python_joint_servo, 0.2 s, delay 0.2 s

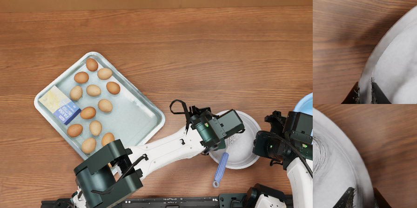R joints -20 56 29 -47 -10 -4, 181 -287 64, 31 7 -95, -24 -96 -15, 15. L joints -64 112 80 -43 -2 -69, 193 -122 66, 14 -22 -97, 9 -97 23, 13. Camera 27 33 898, 34 0 -94, -3 -100 -1
right.servo_j([-0.345, 0.977, 0.508, -0.826, -0.168, -0.065])
right.gripper.move(0.015)
left.servo_j([-1.109, 1.959, 1.388, -0.748, -0.034, -1.210])
left.gripper.move(0.013)

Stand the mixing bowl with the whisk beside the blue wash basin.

right.servo_j([-0.337, 0.998, 0.439, -0.730, -0.141, -0.091])
right.gripper.move(0.009)
left.servo_j([-1.112, 2.001, 1.374, -0.722, -0.008, -1.250])
left.gripper.move(0.006)
